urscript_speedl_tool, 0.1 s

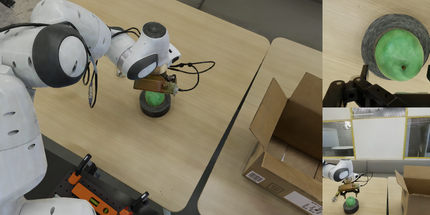R -18 993 606, 1 100 2, -99 0 17, 89. Camera 1089, 0 88 47, 100 0 0

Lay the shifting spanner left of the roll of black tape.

speedl(in_tool([-0.001, -0.001, -0.038, -0.01, -0.04, 0.00]), a=5)
rq_move(1)
